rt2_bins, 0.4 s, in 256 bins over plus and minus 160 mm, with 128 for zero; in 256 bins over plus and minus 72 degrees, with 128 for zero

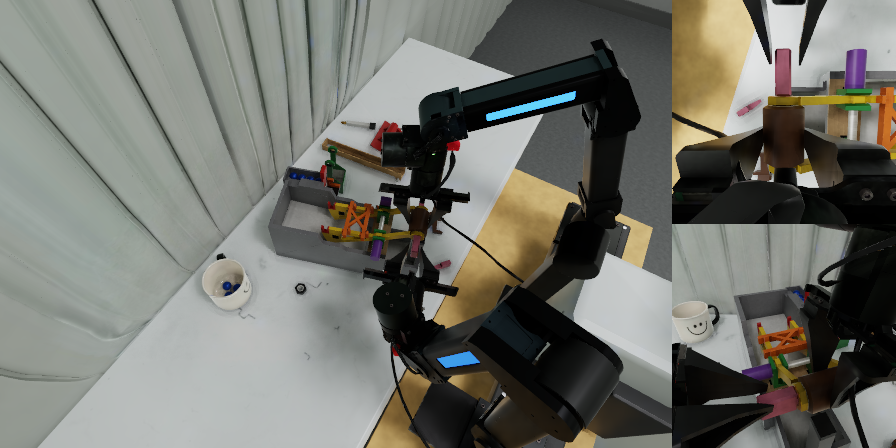R 298 -26 170, -16 21 -96, 93 36 -8, 38. L 273 44 179, 33 -92 -22, -94 -34 3, 23. Camera 192 420 874, 30 -42 -86, -83 -56 -1

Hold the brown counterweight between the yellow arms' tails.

0 128 128 128 128 128 128 255 144 163 138 144 102 134 184
